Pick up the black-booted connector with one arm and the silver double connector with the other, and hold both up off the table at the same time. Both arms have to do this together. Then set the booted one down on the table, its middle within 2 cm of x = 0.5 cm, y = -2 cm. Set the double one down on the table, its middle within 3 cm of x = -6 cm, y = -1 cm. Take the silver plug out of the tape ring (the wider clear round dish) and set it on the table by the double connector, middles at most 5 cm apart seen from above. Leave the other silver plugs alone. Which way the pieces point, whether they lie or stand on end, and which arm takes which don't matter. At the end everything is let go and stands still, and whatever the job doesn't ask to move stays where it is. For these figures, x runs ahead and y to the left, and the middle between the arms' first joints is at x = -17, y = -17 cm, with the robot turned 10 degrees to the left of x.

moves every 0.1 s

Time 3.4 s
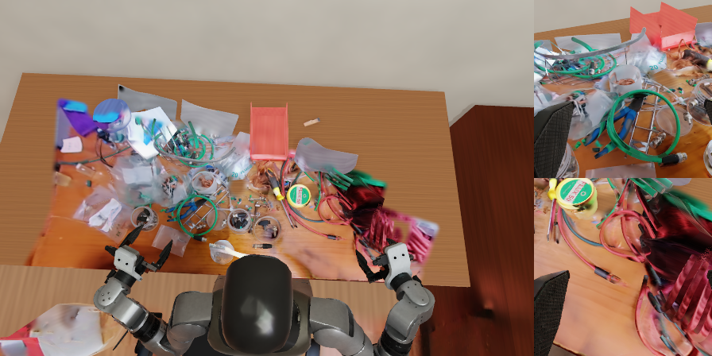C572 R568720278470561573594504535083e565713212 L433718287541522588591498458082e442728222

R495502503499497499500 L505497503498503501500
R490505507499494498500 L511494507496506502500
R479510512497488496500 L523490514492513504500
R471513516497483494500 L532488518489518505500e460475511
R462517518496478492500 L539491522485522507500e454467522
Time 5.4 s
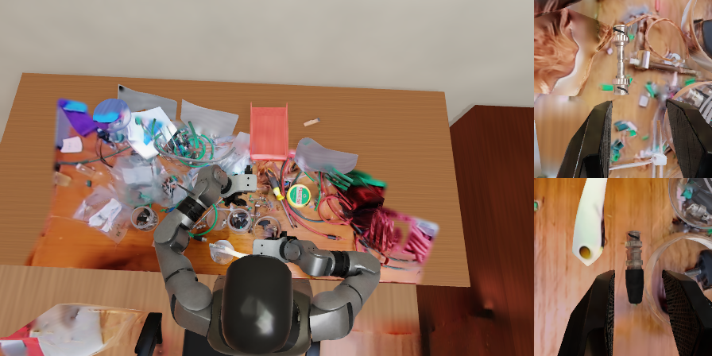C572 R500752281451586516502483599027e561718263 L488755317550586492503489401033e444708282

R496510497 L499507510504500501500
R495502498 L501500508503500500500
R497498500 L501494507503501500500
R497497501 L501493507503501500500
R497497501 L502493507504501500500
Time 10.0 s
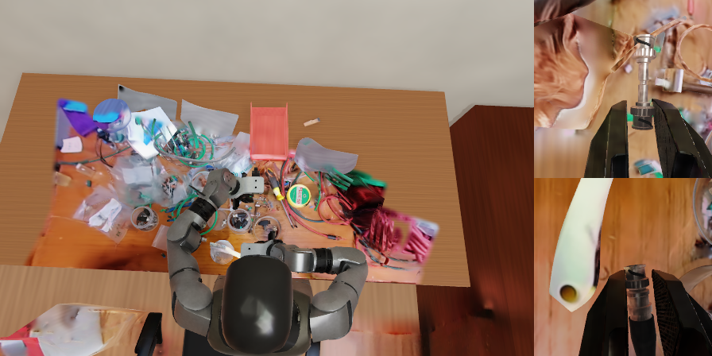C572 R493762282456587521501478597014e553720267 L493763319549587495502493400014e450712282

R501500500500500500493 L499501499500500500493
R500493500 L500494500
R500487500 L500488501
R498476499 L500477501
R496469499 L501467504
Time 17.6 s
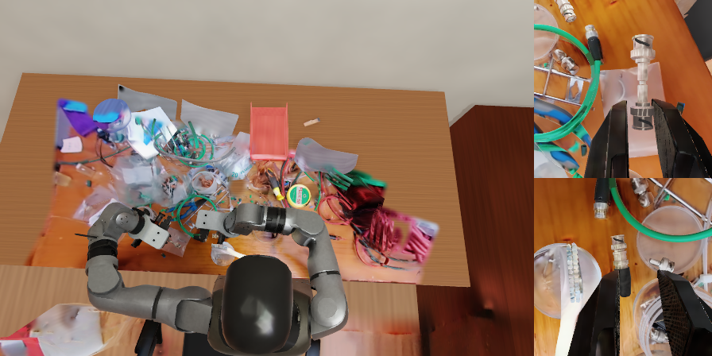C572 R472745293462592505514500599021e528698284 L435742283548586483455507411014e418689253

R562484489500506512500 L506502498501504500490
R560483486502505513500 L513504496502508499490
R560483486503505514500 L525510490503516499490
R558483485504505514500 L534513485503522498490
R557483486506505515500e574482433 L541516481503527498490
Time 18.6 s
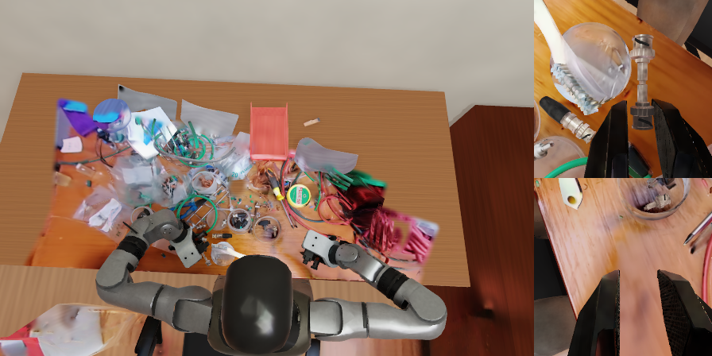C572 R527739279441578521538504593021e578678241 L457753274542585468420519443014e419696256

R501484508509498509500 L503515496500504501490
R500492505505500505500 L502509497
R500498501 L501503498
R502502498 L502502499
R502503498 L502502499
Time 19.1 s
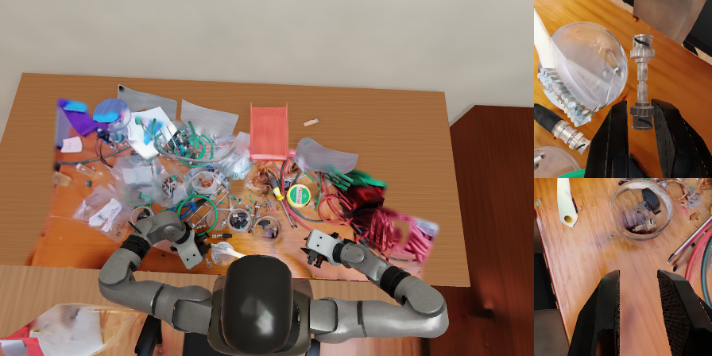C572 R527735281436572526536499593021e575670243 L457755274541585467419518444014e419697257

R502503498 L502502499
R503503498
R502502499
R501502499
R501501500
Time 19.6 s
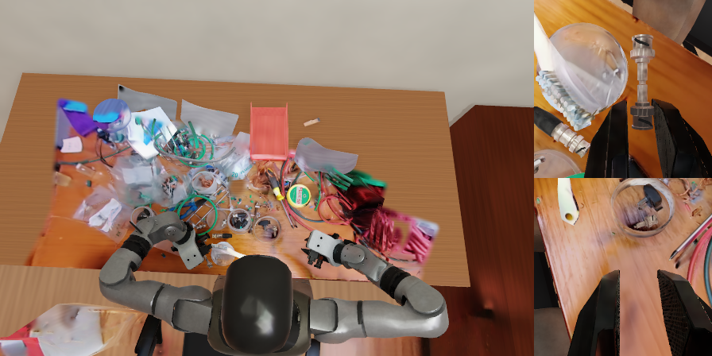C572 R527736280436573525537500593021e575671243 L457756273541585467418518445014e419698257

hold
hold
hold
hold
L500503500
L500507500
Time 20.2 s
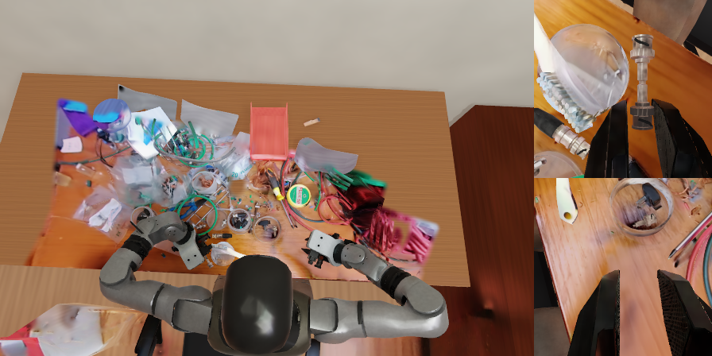C572 R527736281437573525537500593021e575671243 L458756274541585467418518445014e420698257

L499510500
L498511499
L498511499
L498511499
L497511498
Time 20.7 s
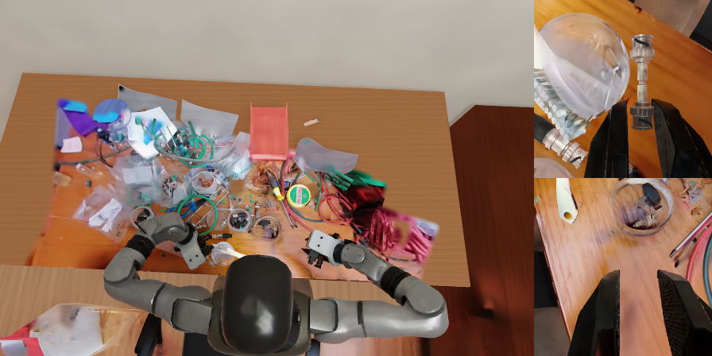C572 R527736281437573525537500593021e575671243 L458761274541585467418519445014e420701258

L497511498
L498507498
L498503499
L498501498
L498501498
L499501498
L499501498
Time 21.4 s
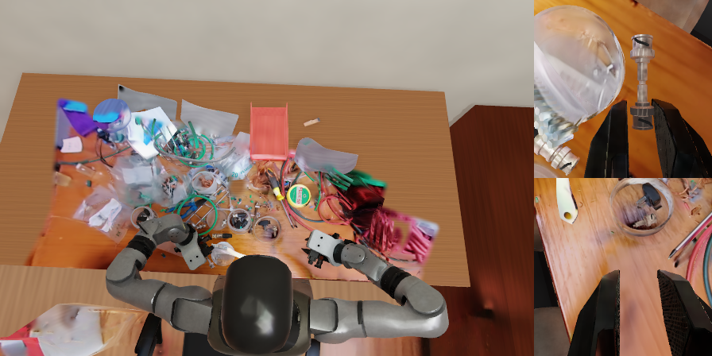C572 R527736281437573525537500593021e575671243 L458763274541585467418518445014e421703258

hold
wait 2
L499500500500500500514
L499500500500500500507
hold
hold
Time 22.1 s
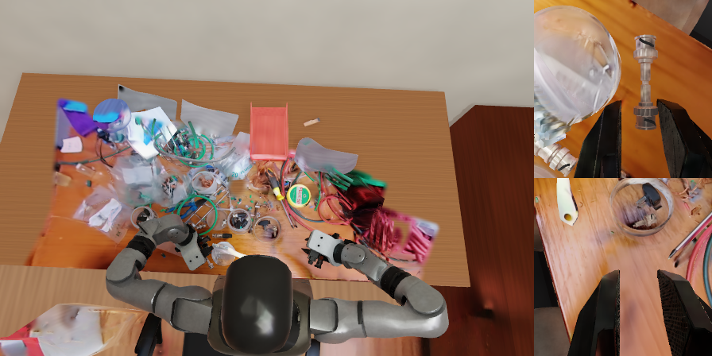C572 R527736281437573525537500593021e575671243 L458763273541585467418518445021e421703258

hold
hold
hold
L500494500
L500488500
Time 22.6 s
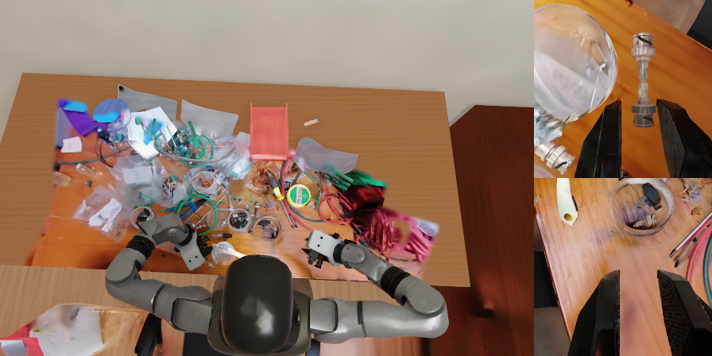C572 R527736281437573525537500593021e575671243 L457762273540586467418517445020e421702258

L502480500
L505474502
L508463504
L511454505502501498500
L529459512505507499500
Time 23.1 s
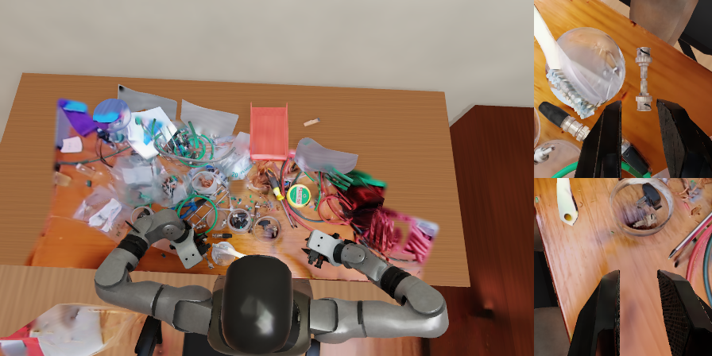C572 R527736281437573525537500593021e575671243 L458749274538587468417516447020e420695258

L546468518508513499500
L558482523510517500500
L558491524511518502500
L557501526513518503510
L555505527513517503510
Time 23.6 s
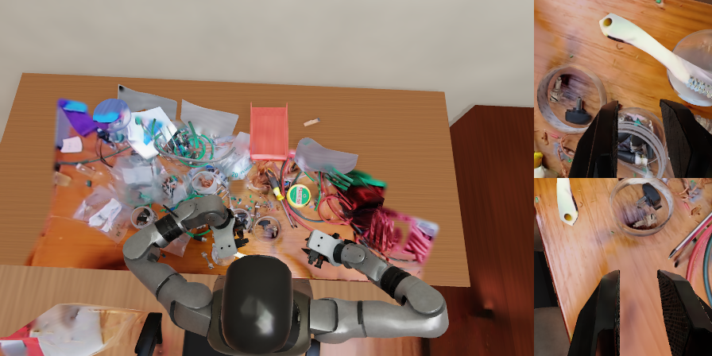C572 R527736281437573525537500593021e575671243 L484743284531591472406525476027e431702274

L552511528513515503505e548504539
L549514528513514502500e549498533
L537520523510511501500
L528524517507509500500
L515521512506505500500
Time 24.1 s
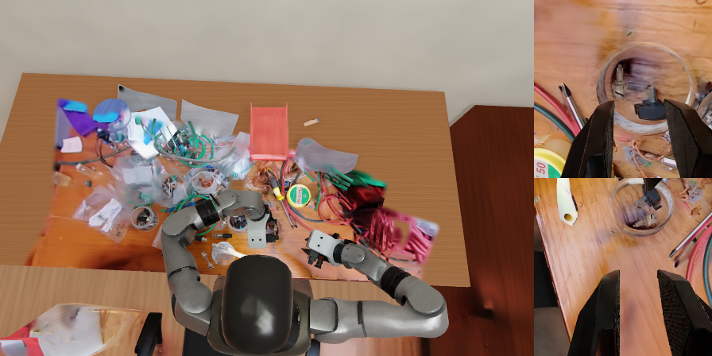C572 R527736281437573525537500593021e575671243 L502752292525595479403525497030e449705285

L510517509505504499500
L505509505503502499500e506497503
L505503502e504495503
L504498501
L505496501
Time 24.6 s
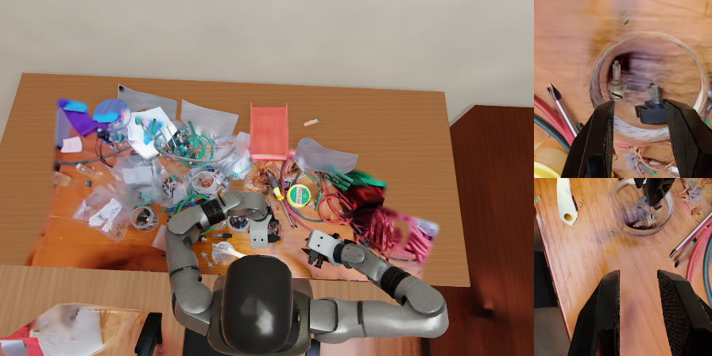C572 R527736281437573525537500593021e575671243 L502756293524595482403524499030e452706286

L505494502
L505494502
L505495501
L504497500
L502498500
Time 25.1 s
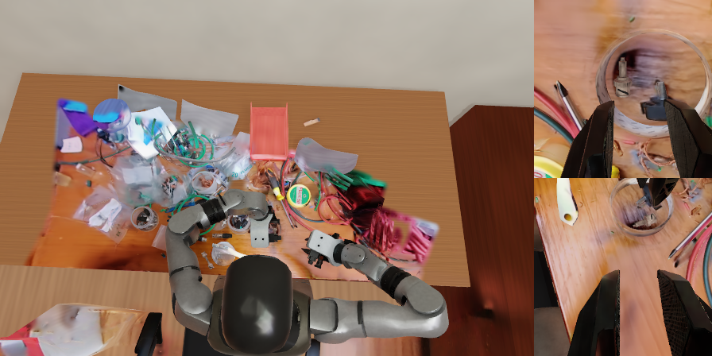C572 R527736281437573525537500593021e575671243 L503755294525595482403525500030e452705286

hold
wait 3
L503503500500501500500
L505507500500502500500
L504510501
L501512502
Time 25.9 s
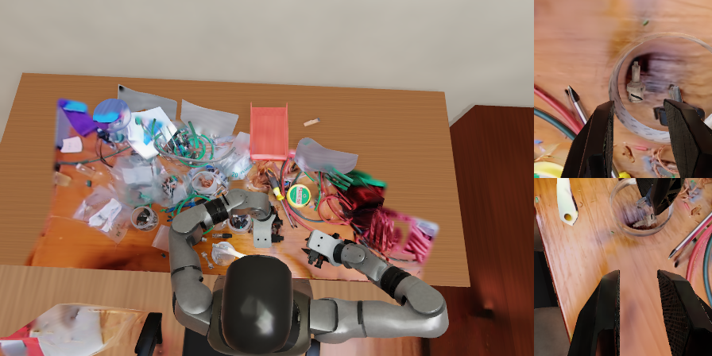C572 R527736281437573525537500593021e575671243 L506756293527594481404527501030e454706286

L499512502
L498512500
L498512499
L499512499
L499512499
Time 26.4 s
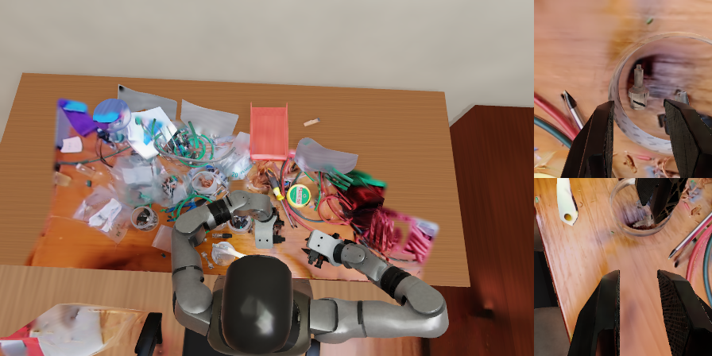C572 R527736281436573525537500593021e575671243 L507760293527595481404527501030e455707286

L498512499
L498512499
L498512499
L498510499
L497507499
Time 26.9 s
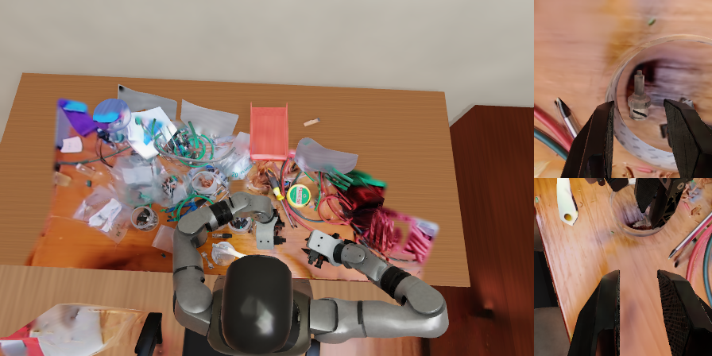C572 R527736281436573525537500593021e575671243 L507762293527595481404527501030e456708285

L497505499
L497505499
L497504499
L497504499
L498503500
L498503500
L498503500
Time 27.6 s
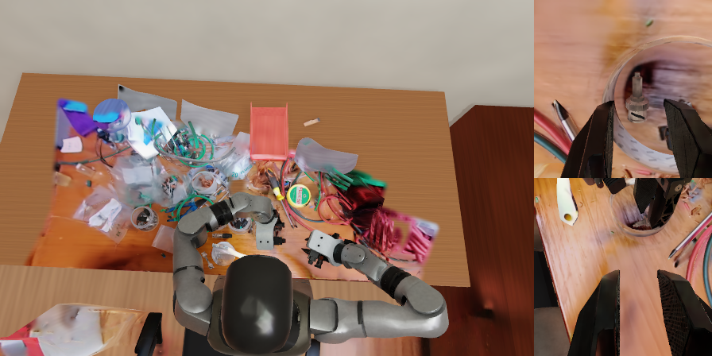C572 R527736281436573525537500593021e575671243 L507763293526595481404527502030e456709285

L498502500
L498502500
L498502500
L498502500
L498503500
L498503500
L498502500
L498502500
L498502500500500501477
L498502500500500501477
L500501499500500500489
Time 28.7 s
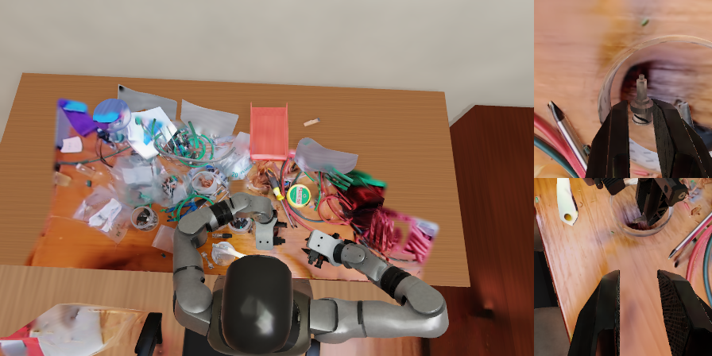C572 R527736281436573525537500593021e575671243 L507763293525595482403526502013e456709285

L500501499500500500494
L500501500500500500494
L500501499500500500494
L500494499
L500488499
L500477500
L502467501
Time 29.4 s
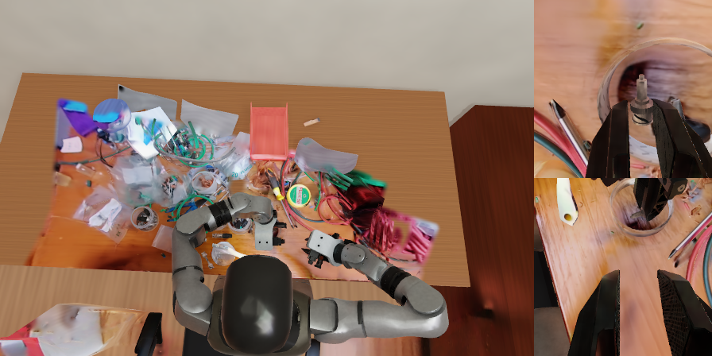C572 R527736281436573525537500593021e575671243 L506760293523596482403524502013e455708286

L503467501
L503471500
L503481500
L503488501
L502493501
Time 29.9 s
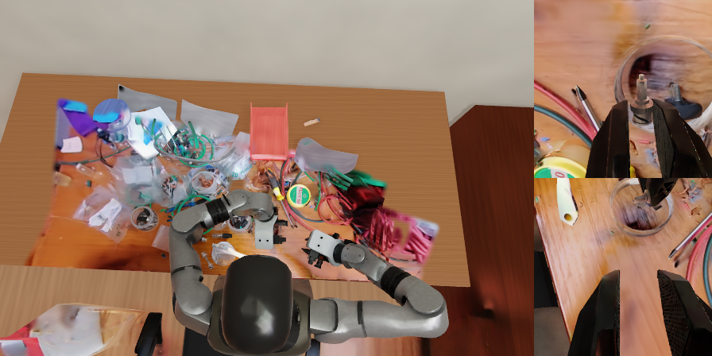C572 R527736281436573525537500593021e575671243 L506753292524595482403524502013e454704287

L502494502
L502494502
L502494502
L502496502
L501497501
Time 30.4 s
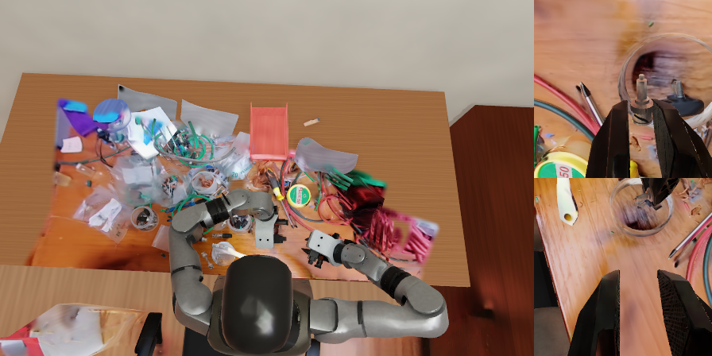C572 R527736281436573525537500593021e575671243 L506752293525595482403525502013e454704287

hold
hold
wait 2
L492496497500498501490
L485492494500496502490
L471487487499491503490
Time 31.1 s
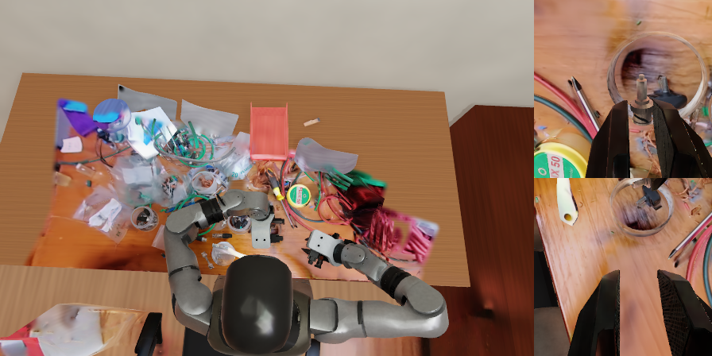C572 R527736281436573525537500593021e575671243 L502749292524596484403524499013e449702285

L462483480498487504490
L450482475498484506490e450477478
L447483471498483506490e450471470
L442492468497482507490
L442499465495482506490
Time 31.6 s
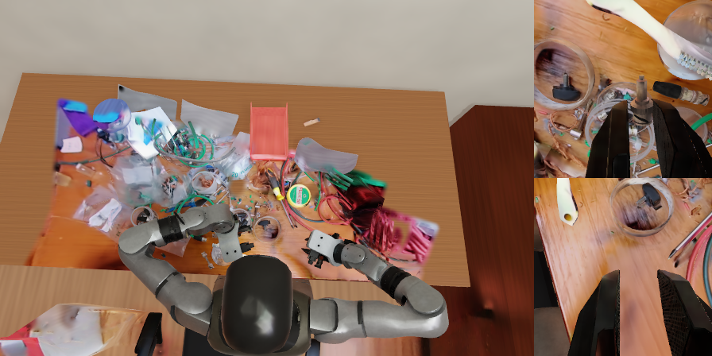C572 R527736281436573525537500593021e575671243 L477742284517598488405513471013e428692273

L442508467496482506490
L444513470496482505490
L451520474496485504490
L456524478497488505490
L470525483497492503490
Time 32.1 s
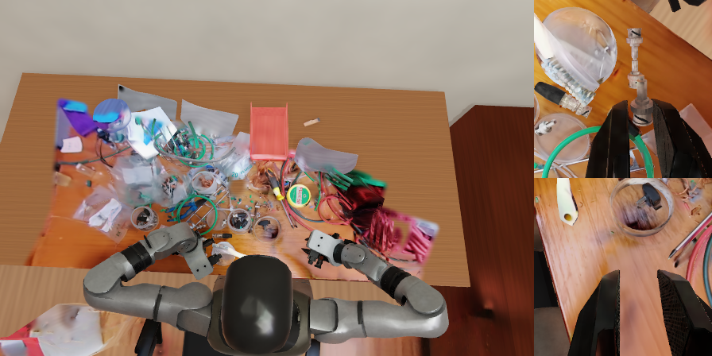C572 R527736281436573525537500593021e575671243 L455748273513598488416504446013e419682254

L479524486498494503490
L489523489498497502490
L492522490498498503490
L494519493
L495516494
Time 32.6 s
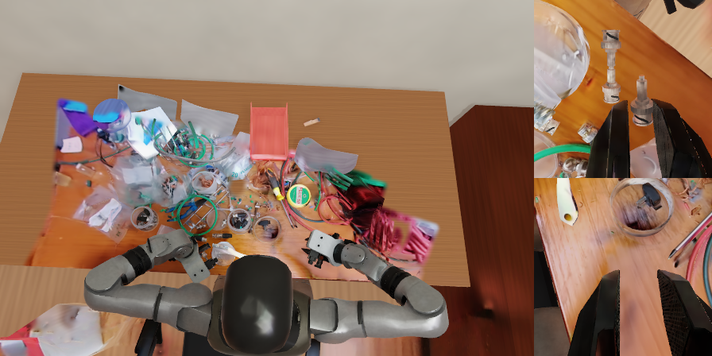C572 R527736281436573525537500593021e575671243 L452756271512598488418503443013e418684253

L495514495
L495514494
L495514494
L495514494
L495514494
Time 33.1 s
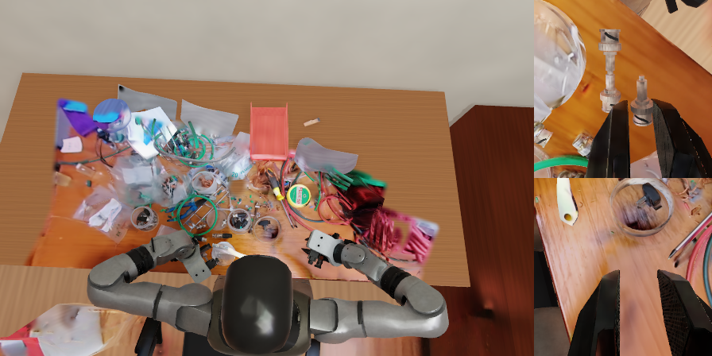C572 R527736281436573525537500593021e575671243 L452760271512598488418503443013e418686255

L494514493
L495511494
L495508493
L495505493
L495505493
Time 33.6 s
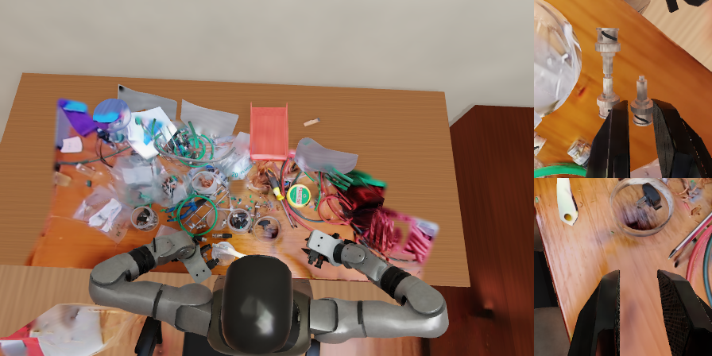C572 R527736281436573525537500593021e575671243 L452762271512599488418503443013e419688255

L495504493
L495504493
L497503495
L498502497
L499501498
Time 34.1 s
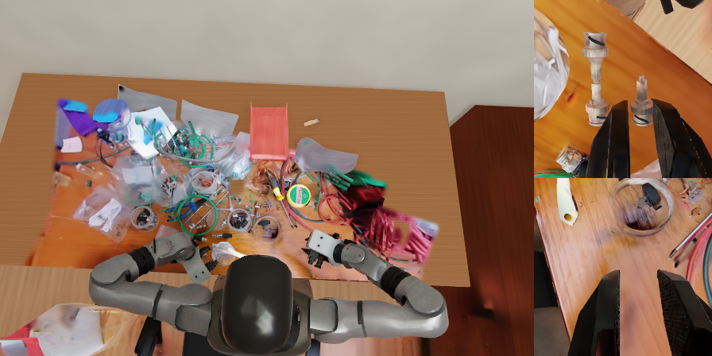C572 R527736281436573525537500593021e575671243 L451763270511598486418501443013e418688255

hold
hold
hold
L500500500500500500520
L500500500500500500520
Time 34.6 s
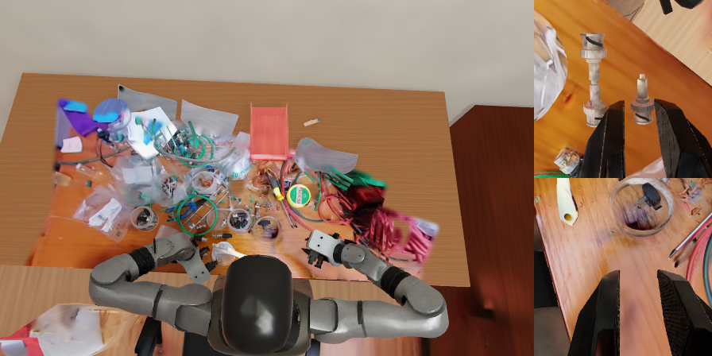C572 R527736281436573525537500593021e575671243 L451763269511598486418501443024e418688255

L500500500500500500515
hold
hold
hold
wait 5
L500500500500500500514
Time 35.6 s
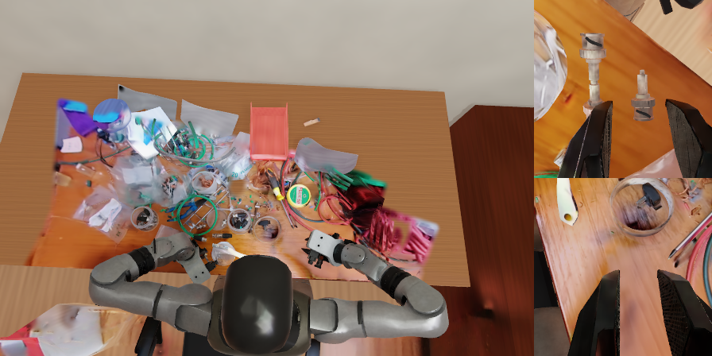C572 R527736281436573525537500593021e575671243 L451763269511598486418501443035e418688255

L500500500500500500514
L500500500500500500508
hold
hold
hold
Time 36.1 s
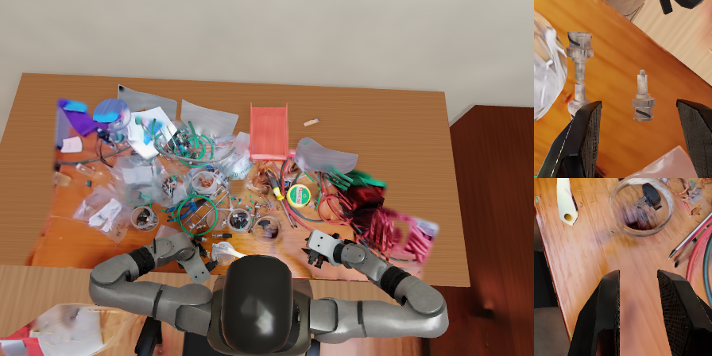C572 R527736281436573525537500593021e575671243 L451763269511598486418501443046e418687255

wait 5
L500493500
L500487500
L501478500
L503473500
L496464506
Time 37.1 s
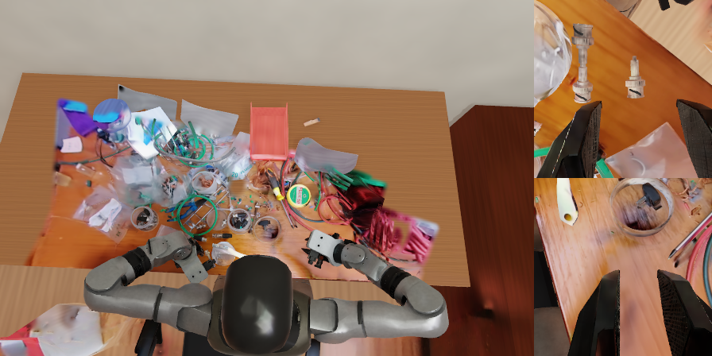C572 R527736281436573525537500593021e575671243 L449755270509599488418500443046e418683253

L490458512
L479460521
L473466527
L475475525
L481480521
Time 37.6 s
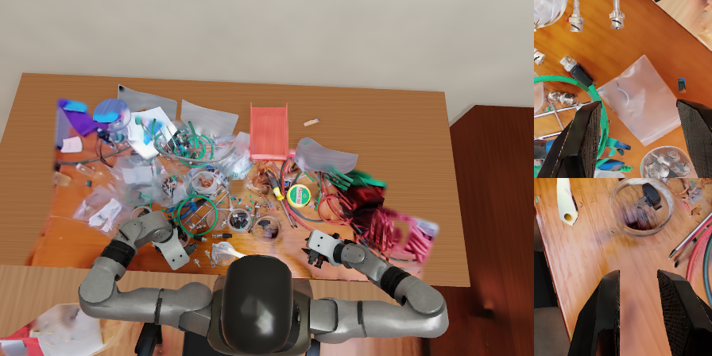C572 R527736281436573525537500593021e575671243 L439742279509599486417499444046e419678250

L491488513
L498493508
L501496504
L502497504
L502497505
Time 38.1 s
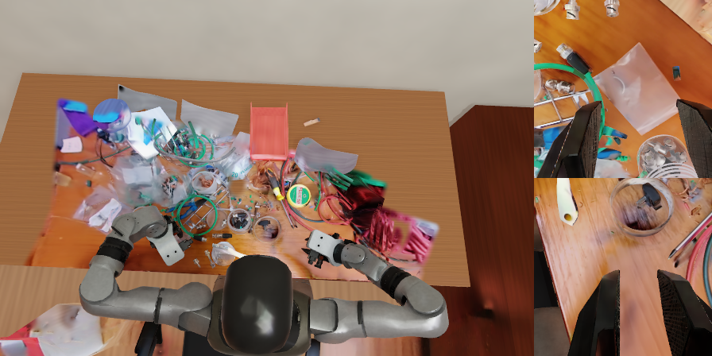C572 R527736281436573525537500593021e575671243 L437740280509598485417499444046e419679251

L502497505
L502497504
L502498502
hold
hold
